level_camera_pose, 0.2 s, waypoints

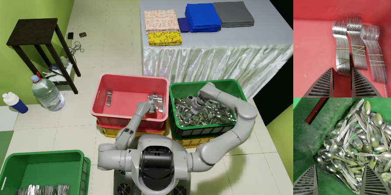R 365 1291 649, -4 100 4, 74 1 67, 119. L 45 1460 807, 4 90 44, 100 -1 -6, 46. Camera 1481, 0 84 54, 100 -1 0
R591823412496600504574501567119 L511865452504590544600499494046

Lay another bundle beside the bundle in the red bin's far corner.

R591823412496600504574500567119 L511864453504589544600499494045
